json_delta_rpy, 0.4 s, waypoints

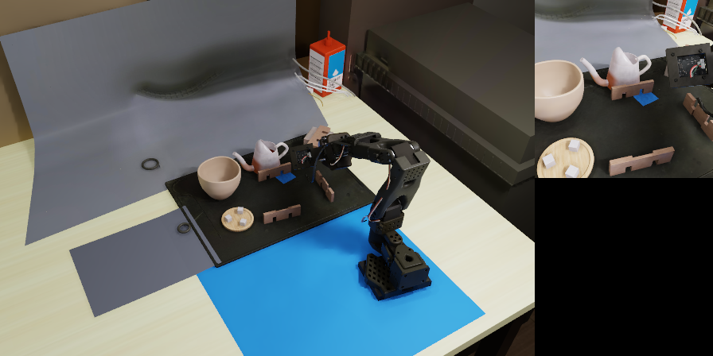R 259 22 73, 69 6 -72, -72 5 -69, 27. Camera -517 393 758, 71 -23 -66, -31 -95 0

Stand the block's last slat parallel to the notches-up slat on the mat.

{"arm": {"position": {"x": 15.1, "y": -4.2, "z": -1.5}, "rotation": {"roll": -2.6, "pitch": -10.3, "yaw": 2.7}, "grip": 0.26}}
